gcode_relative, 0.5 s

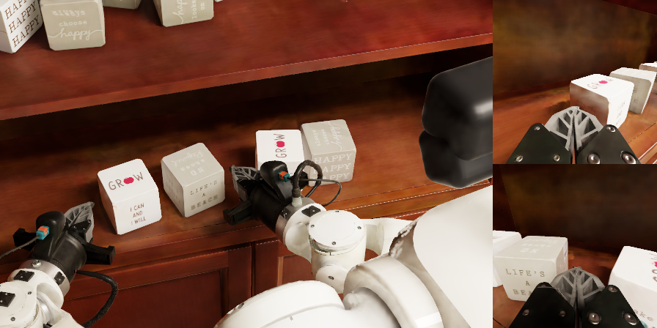R 530 24 48, 96 20 -18, 20 -98 0, 0. L 547 258 54, 77 -61 -17, -62 -78 -1, 0. Camera -241 351 920, 64 -29 -71, -42 -91 0

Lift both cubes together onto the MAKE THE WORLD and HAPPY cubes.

T1 G91 G1 X12.7 Y27.8 Z-1.5 A-0.3 B0.1 C3.5 S0.0
T2 G91 G1 X6.4 Y-4.4 Z-2.0 A0.2 B0.0 C-1.0 S0.0
